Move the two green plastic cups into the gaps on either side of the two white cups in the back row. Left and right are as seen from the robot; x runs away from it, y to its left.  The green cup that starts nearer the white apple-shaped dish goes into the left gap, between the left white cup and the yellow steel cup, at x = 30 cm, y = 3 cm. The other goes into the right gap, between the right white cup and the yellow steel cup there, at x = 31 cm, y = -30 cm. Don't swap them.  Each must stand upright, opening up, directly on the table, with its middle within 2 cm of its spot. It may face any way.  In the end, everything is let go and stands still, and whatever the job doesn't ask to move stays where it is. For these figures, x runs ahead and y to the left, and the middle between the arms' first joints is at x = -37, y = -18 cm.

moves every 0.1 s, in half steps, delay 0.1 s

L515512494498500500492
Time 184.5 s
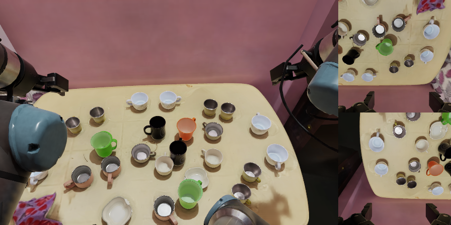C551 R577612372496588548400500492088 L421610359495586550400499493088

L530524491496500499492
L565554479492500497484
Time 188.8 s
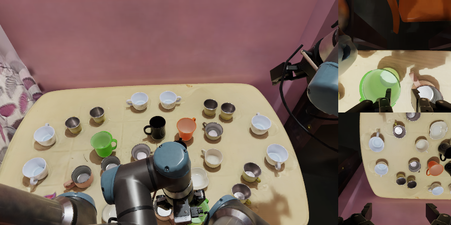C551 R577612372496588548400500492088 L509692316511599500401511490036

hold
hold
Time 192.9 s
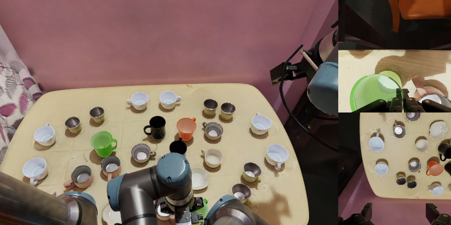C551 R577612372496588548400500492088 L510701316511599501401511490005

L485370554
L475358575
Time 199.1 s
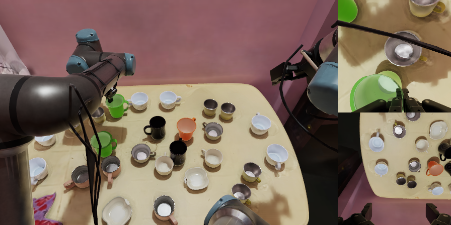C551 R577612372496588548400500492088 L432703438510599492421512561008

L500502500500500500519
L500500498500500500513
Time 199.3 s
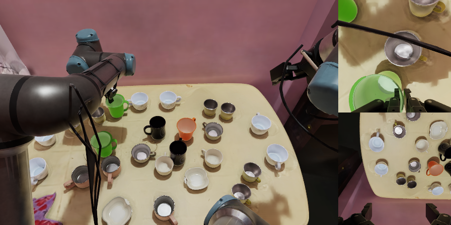C551 R577612372496588548400500492088 L432704438510599492421512560024

hold
hold
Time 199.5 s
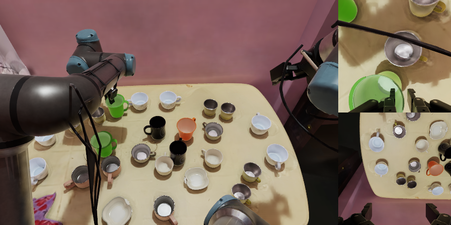C551 R577612372496588548400500492088 L432704437510599492421512560024

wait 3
L502496502
hold
hold
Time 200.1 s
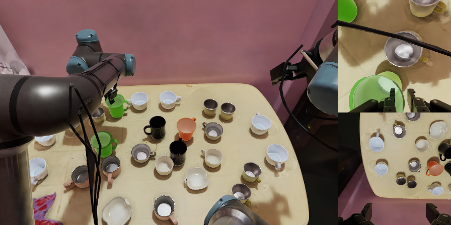C551 R577612372496588548400500492088 L432703438510599493421512560024

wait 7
L498480500
L496460501
L491420503
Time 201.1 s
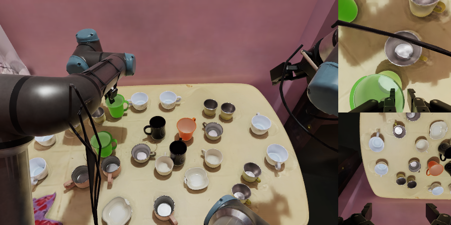C551 R577612372496588548400500492088 L432702438510599492421512560024

L487386502
L482382477500496500500
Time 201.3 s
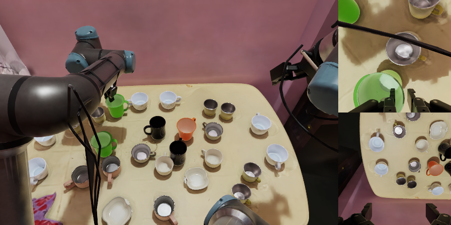C551 R577612372496588548400500492088 L432698438510599492421512561024

L477390454500492500500
L474428402500478500505
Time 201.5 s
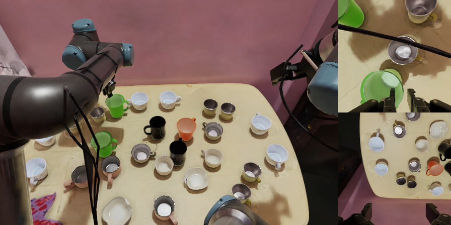C551 R577612372496588548400500492088 L431690437510599492421512560024

L473464360500466500505
L470496318500448500507
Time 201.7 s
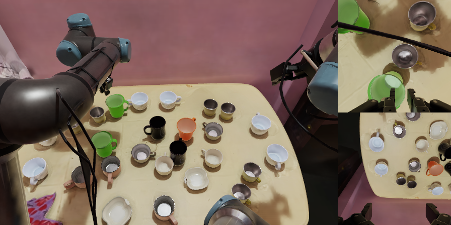C551 R577612372496588548400500492088 L429685428510599493417512554025

L470516294500436500507
L471528288500424500506
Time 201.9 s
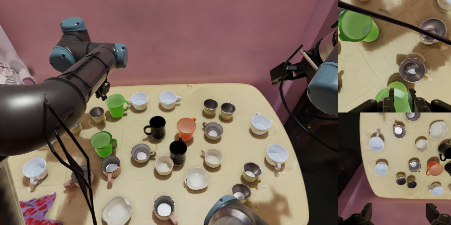C551 R577612372496588548400500492088 L427686417511599494411512544029

L471534288500418500500
L474532309500418500506
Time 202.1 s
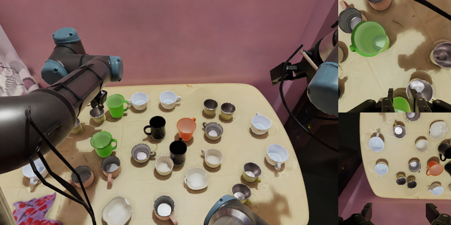C551 R577612372496588548400500492088 L426687407511599496406512532030

L476530330500420500505
L481524363500434500500
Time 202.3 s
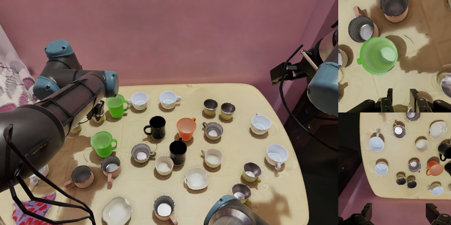C551 R577612372496588548400500492088 L425689396512599498402512516033

L486520392500444500500
L489516421500462500500
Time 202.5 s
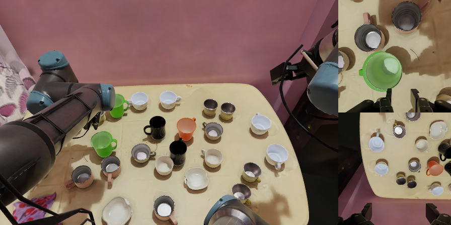C551 R577612372496588548400500492088 L423690387512599500401512500036

L491512444500476500500
L494508464500488500500
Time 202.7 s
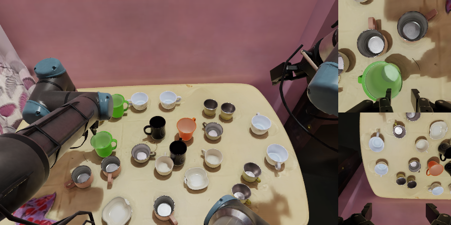C551 R577612372496588548400500492088 L423691384512599500401512494036

L495504479500494500500
L498502489
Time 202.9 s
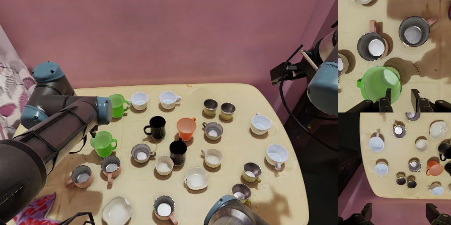C551 R577612372496588548400500492088 L423691382512599500401512492036

L497502493
L499502496
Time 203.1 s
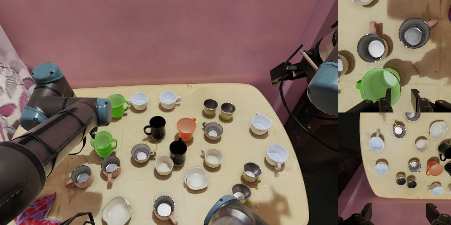C551 R577612372496588548400500492088 L423691381512599500401512492036

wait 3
L498508500
L500516500
L500522502
